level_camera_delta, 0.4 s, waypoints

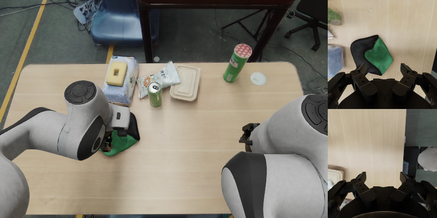R 217 589 107, 0 100 1, -2 1 -100, 85. L -197 741 220, -3 100 -1, -2 -1 -100, 85. Camera 902, -1 92 40, 100 1 0

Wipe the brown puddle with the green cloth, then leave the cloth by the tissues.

R500500500 L503487495502500499501
